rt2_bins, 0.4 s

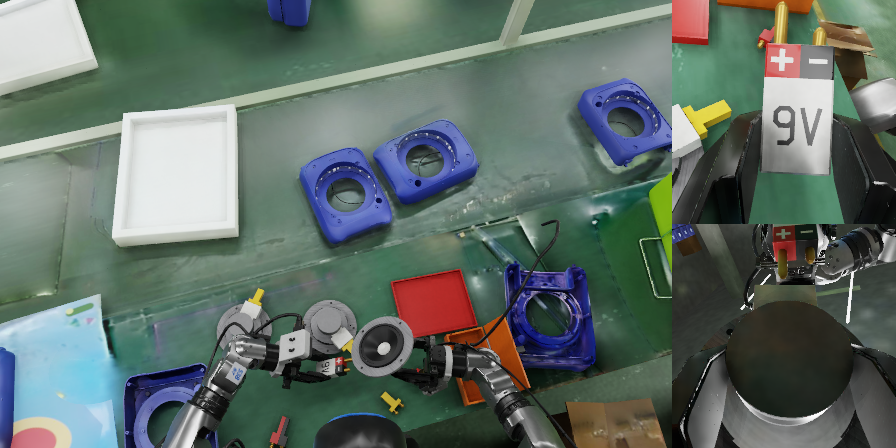R 231 -79 163, 15 99 5, -94 12 32, 52. L 225 47 127, -16 -88 -45, -97 6 22, 31. Camera 47 34 1167, 42 -2 -91, -6 -100 0

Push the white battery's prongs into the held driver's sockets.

0 127 129 129 128 116 136 222 128 128 128 128 129 128 255
